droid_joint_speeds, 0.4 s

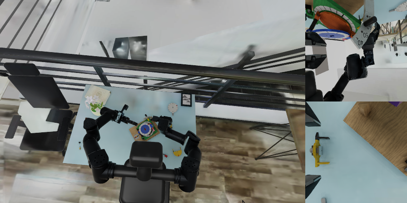R joints -35 -23 77 -87 47 76 83, 378 -170 56, -4 -21 -98, 98 -21 0, 93. L joints -50 37 -84 -56 79 48 -87, 341 125 185, -31 -95 4, -10 7 99, 18. Camera 72 -22 1427, 37 1 -93, 8 -100 2

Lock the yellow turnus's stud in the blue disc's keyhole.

[0.07, 0.03, -0.07, 0.10, -0.05, -0.09, -0.14, 0.12, 0.00, 0.00, 0.00, 0.00, 0.00, 0.00, 0.00, 0.82]
